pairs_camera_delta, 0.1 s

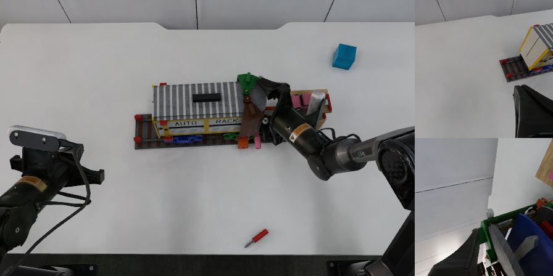R 130 -90 803, -50 -61 61, 5 68 73, 98. L -254 24 654, 14 -45 88, 98 16 -8, 0. Camera 845, -1 -38 -92

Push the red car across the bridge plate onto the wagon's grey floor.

R: position x=+2 y=-3 z=+1 rotation rx=+0.4 ry=+0.5 rz=+1.1 grip=+1 | L: position x=+0 y=+0 z=+0
